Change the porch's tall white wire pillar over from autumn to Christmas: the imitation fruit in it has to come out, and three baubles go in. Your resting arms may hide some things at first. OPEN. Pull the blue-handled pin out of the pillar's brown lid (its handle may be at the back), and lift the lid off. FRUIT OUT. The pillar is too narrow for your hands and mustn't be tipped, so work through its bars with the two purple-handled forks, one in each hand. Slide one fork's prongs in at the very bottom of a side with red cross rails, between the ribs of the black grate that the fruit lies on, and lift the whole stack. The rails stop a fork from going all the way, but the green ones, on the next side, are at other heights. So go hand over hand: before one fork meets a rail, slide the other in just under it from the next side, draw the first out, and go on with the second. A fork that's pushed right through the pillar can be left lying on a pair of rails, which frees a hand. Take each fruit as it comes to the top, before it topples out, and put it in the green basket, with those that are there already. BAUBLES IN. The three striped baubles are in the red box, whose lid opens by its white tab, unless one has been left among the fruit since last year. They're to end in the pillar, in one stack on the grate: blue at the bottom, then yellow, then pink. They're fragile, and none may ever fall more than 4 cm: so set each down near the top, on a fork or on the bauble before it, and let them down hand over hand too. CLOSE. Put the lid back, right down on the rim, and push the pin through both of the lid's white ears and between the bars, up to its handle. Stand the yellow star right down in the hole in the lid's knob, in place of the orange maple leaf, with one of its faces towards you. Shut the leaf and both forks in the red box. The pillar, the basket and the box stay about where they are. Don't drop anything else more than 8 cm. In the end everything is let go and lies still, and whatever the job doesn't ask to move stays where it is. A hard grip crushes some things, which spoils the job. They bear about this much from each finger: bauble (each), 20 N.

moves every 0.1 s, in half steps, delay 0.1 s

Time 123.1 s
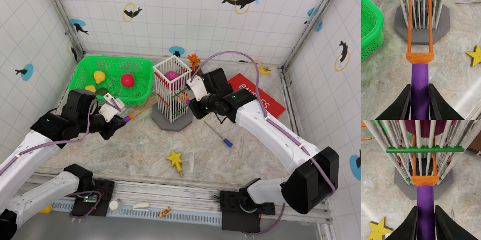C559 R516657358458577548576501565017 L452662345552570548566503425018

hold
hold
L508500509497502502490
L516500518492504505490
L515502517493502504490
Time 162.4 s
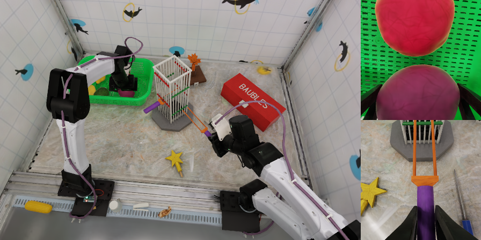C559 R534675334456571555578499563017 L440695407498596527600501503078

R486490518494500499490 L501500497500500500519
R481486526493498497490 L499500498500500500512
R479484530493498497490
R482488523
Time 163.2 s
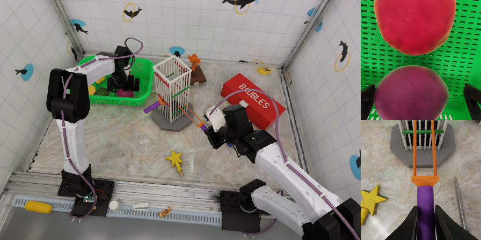C559 R531673339457574552577500564017 L440695407498596526600501503095

R490496514 L502414485502504499500
R488496515496498498490 L510402489510510496500
R488494515 L514394489515514493500
R490496511 L518398484517518494500
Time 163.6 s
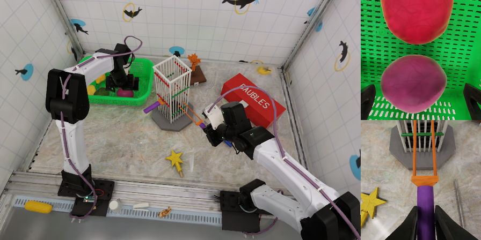C559 R530672341457575551577500564017 L440692404497597523600502503095

R493498504 L521408480516520492500
R496500500 L521422473513524494500
R496500500 L518438465510524494500
R496500500 L519442459510528494500
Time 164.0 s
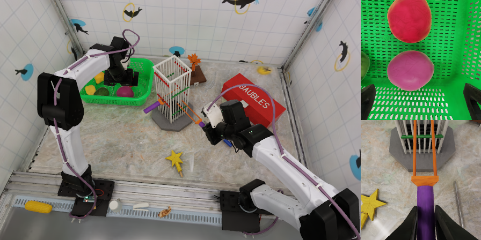C559 R529672342457575551577500564017 L442680403501595532600501497095

R496500500 L523440455511530491500
R497500502 L532428449516536488495
L538422448519542486495
L543420440524548482491
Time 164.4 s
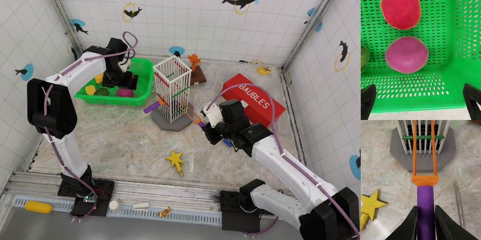C559 R528672342457575550576500565017 L444675395505594533599500485093

L543420437529550482491
L537436453524542482491
L540438454527542483491
L544442449529544482491
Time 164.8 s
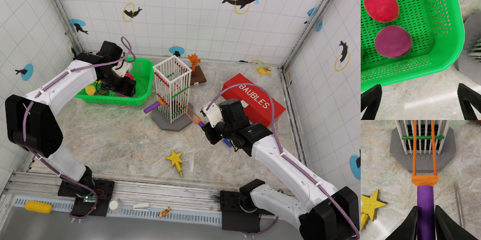C559 R528672342457575550576500565017 L447667385516591539595497468080

L553448434529550482491
L560442434534552479491
L571446444536552478491
L576452448534550479491
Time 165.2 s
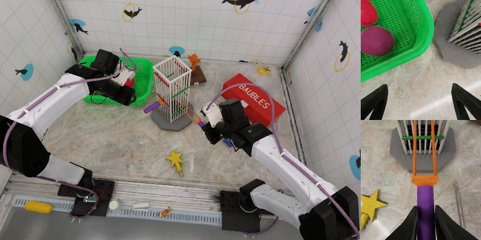C559 R528672342457575550576500565017 L452664374528586542586497450066

L590454460535550480491
L599454469535548480491
L579456486530538481491
L573470496526530481491
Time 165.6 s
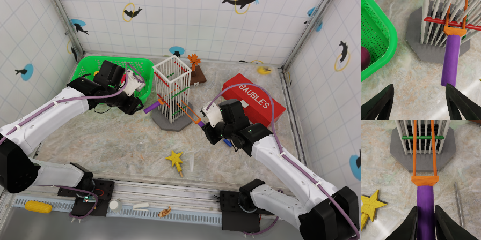C559 R528672342457575550576500565017 L462663366540581543575499434055

L567480505523524483494
L564482505521522484500
L552492512516516488500
L539502518512512490500
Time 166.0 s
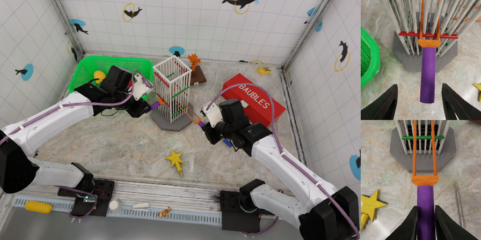C559 R528672342457575550576500565017 L472664365548576544567501426046

L532508518509508492500
L527506514507508493500
L526498512507508493500
L522496509507508493500
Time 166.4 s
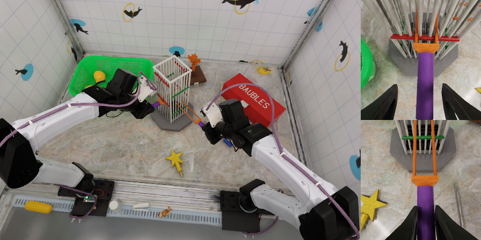C559 R528672342457575550576500565017 L474668366548576543566501425046

L521498508506508494500
L519502507504508495500
L519502507504508495500
L518500505506506494500
